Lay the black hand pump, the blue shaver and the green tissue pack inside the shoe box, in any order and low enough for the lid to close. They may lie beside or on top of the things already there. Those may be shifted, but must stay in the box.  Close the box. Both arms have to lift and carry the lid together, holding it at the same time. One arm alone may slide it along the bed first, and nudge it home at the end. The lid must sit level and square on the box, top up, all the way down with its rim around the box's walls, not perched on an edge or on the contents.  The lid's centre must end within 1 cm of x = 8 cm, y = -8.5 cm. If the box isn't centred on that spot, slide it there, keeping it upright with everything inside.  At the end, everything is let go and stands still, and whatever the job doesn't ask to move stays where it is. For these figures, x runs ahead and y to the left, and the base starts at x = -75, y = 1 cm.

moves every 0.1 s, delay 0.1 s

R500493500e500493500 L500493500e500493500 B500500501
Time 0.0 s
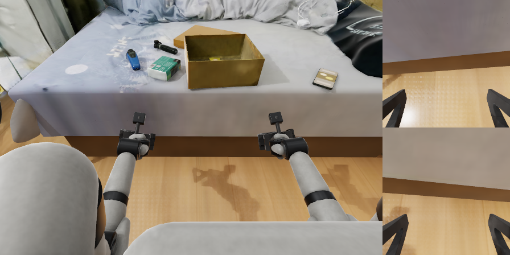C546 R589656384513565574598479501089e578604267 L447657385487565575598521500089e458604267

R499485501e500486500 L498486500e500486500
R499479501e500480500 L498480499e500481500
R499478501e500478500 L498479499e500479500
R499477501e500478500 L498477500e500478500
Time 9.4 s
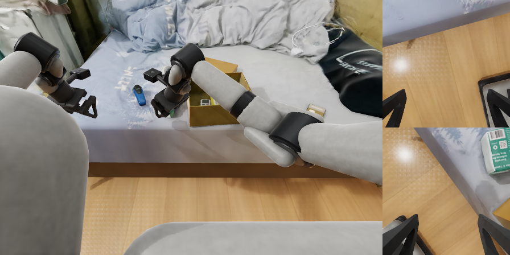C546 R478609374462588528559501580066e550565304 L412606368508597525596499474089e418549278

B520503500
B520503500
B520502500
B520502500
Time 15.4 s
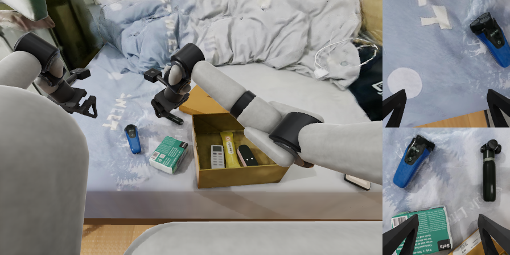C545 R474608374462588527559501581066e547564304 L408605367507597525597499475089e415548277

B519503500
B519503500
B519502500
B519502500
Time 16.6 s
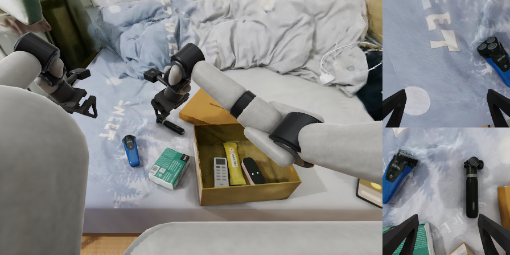C546 R478609377462588528559501581066e550565307 L411607371508597525596499474089e418549281

B520502500
B520502500
B520503500
B520503500
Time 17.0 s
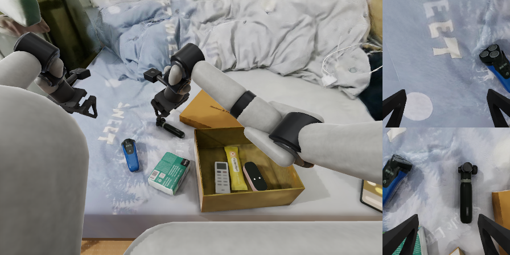C545 R476607379462588528560501580066e548563308 L410604372508597525596499473089e416547282

B519503500
B519503500
B519502500
B520502500
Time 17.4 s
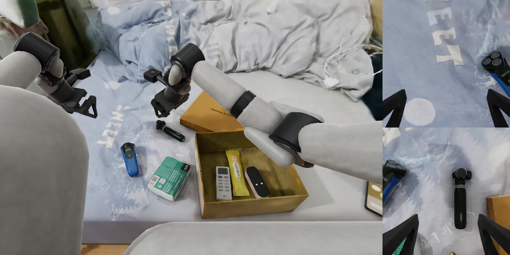C546 R476610374462588527559501581066e549567305 L409608367507597525597499474089e417551277

B520502500
B520503500
B515502500
B509502500
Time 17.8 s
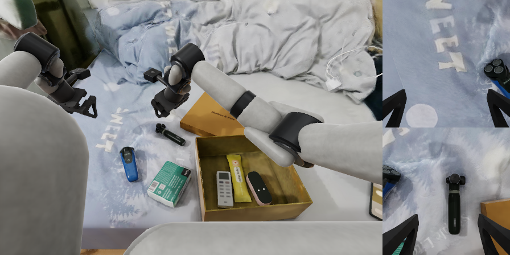C546 R477610377461588527558501581066e550567307 L410608370507597525597499475089e418551279

hold
hold
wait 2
R501509502
R501519503
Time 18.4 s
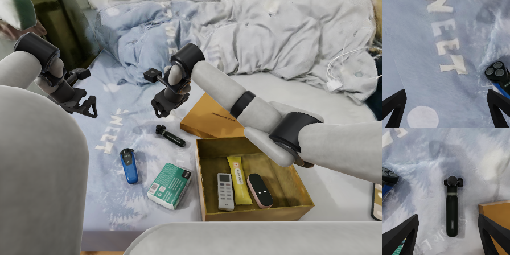C545 R473608374461588527558500582066e546565305 L407606366507597525597499475089e415549276

R503543506
R503560507
R504558504
R502545501
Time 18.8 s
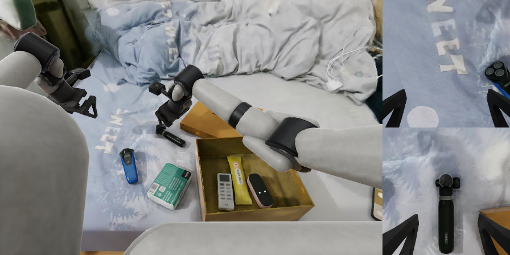C545 R475626378462588527558500581066e545567304 L407606366507597525597499475089e415549276

R496520499
R493503499
R495496500
R497496501
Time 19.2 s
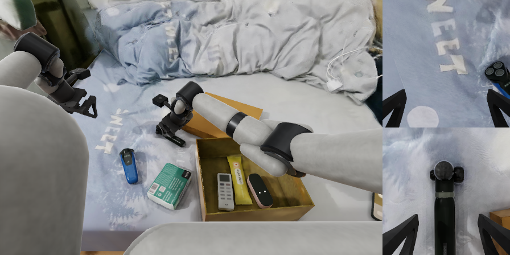C545 R475635377462589526558501581066e543569303 L407606366507597525597499475089e415549276

R499498501
R499498501
R498497501
R498497500
R499497500
R499498501
R500499500
R499498500
R500498500
hold
R500509501
R499519501
R499526499
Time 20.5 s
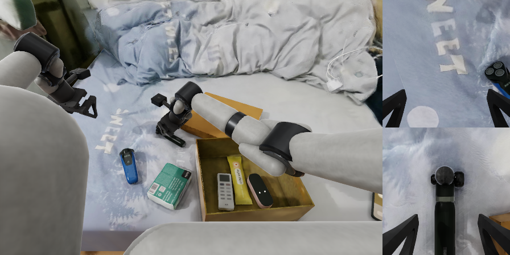C545 R474636378462588527558500582066e542569303 L407606366507597525597499475089e415549276

R499527498
R499519498499499501460
R497511498499499501460
R498504499500500500461
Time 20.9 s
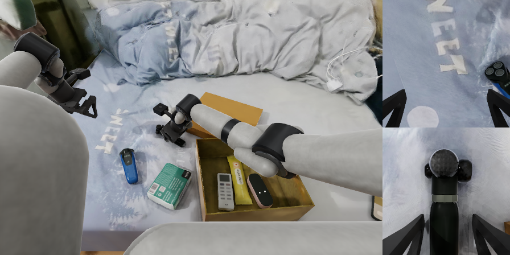C545 R474646377462589526557500582043e539569302 L407606366507597525597499475089e415549276

R498499500500500500481
R499499500500500500484
R499499500500500500484
R500500499500500500484
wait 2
R501493500
R501486500
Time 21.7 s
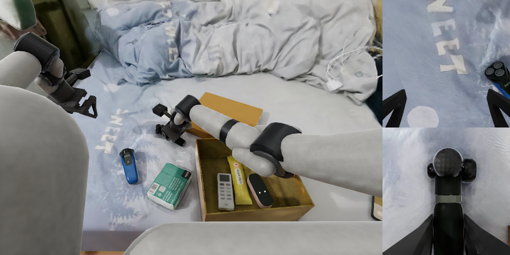C545 R474646377461588526557501582031e539569302 L407606366507597525597499475089e415549276

R506468497501498499490
R512452496503496499490
R520441495505494498490
R528442492505493497490
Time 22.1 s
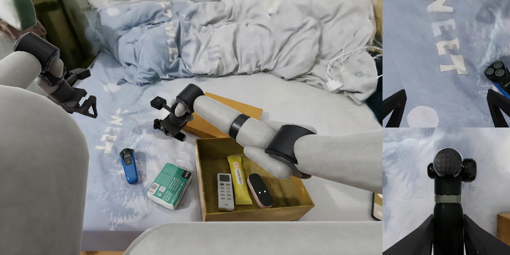C545 R475633374459588525553500585031e548569302 L407606366507597525597499475089e415549276

R533446488505491496490
R532449485505490496490
R543468478507486496490
R553485472509483496490
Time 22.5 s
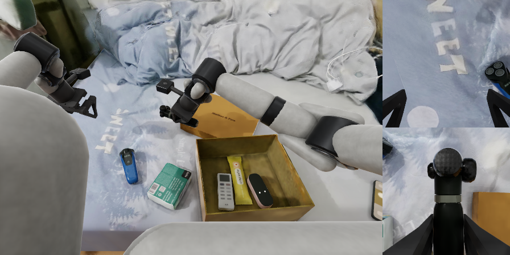C545 R486611369459587527540491591031e567563302 L407606366507597525597499475089e415549276

R564501467509482495490
R566504467509482495490
R564498468510481496490
R562495468511481497490
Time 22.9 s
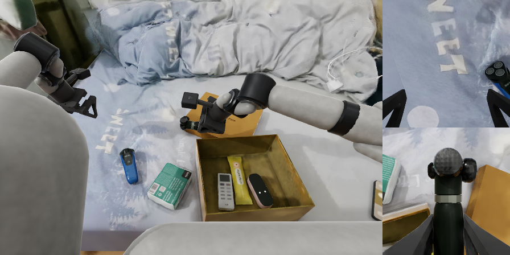C545 R509610353454585525510477597031e596552289 L407606366507597525597499475089e415549276

R555504474510484498490
R548516478507488498490
R525514485502493499490
R509507492
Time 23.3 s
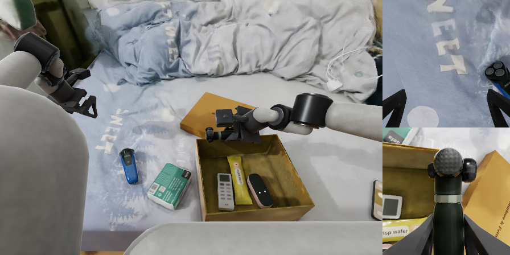C545 R526613346451583526493466594031e609542277 L407606366507597525597499475089e415549276

R497497500
R497495503
R497495502
R497495502
R498495502
R498495502
R498495502
R497496502
R498496502
R498496501
R498496501
R499497501
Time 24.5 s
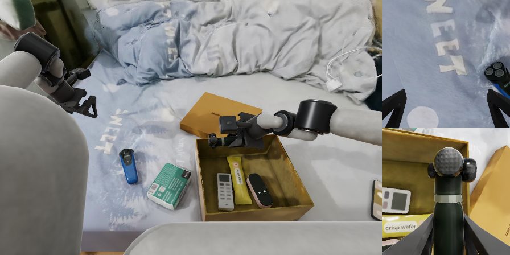C545 R527614344451584524491467594031e610541275 L407606366507597525597499475089e415549276

R499497501
R499497501
R499497501
R499497501
R499497502
R499498501
R500498501
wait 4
R499511500
R498523499
R497538497
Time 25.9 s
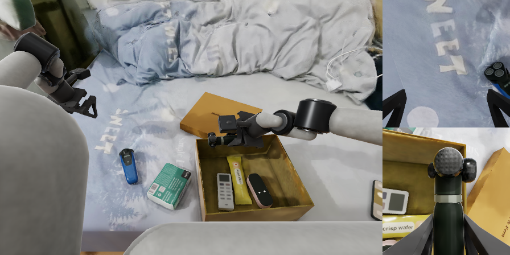C545 R526615345451583526491466593031e610543275 L407606366507597525597499475089e415549276

R499547497
R498547496
R498543496
R497534497
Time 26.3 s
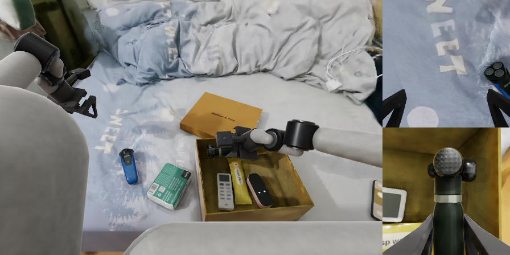C545 R526631345451583525491466594031e608552277 L407606366507597525597499475089e415549276

R498527498
R497517498
R498511497
R498506498501500500514
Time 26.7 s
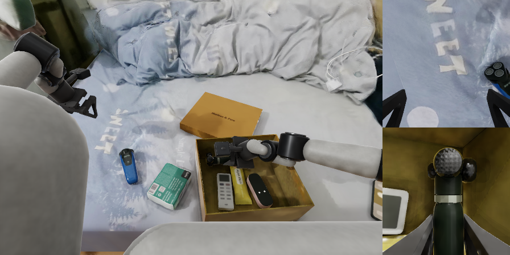C545 R526640345451583525491467594031e606557277 L407606366507597525597499475089e415549276

R499503498501500500514
R500502499500501500512
R500503498
R501503498
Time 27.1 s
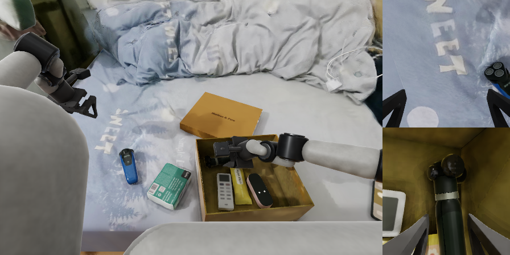C545 R526640345451583526491465593043e605558277 L407606366507597525597499475089e414549276

R500502498
R500502498
R501503498
R500503498
R500503497
R500503497
R500503498
R501503498
R500502497
R501503497
R501503498
R501503498
R501503498
R501503497
R501503497
R501503498
R501503498
R501503497
R501503497
R501503498
R501503498
R501503498
R501503497
R501503497
R501503498
R501503498
R501503497
R501493497 L503501498500505500500
R501483498 L505502496500509500500
R502467498 L510506491500519501500
R505458499 L513508489500526501500
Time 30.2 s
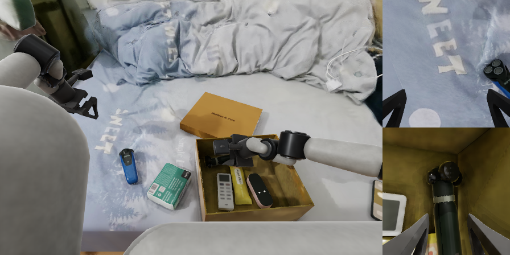C545 R525635345450582526491465593043e606555277 L409606366510596525594499466089e413547275

R508455500 L513512485498529501500
R512459500 L511511484498529501500
R519465503497502498500 L512509485499529501500
R524470506496503497500 L512510485499530501500
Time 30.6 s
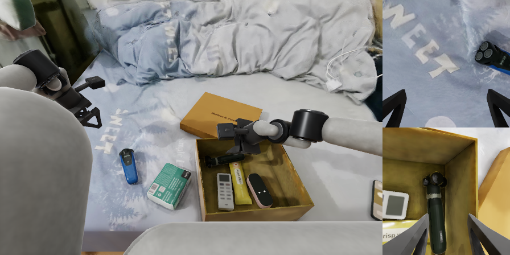C545 R527616345450583525491466594043e610543275 L415610362519596519569500428089e410541268

R533478508496503496500 L513512484499530500500
R537484508495503496500 L515513484499530500500
R545491510494504496500 L514513484498529501500
R550495513493505496500 L515513484498530501500
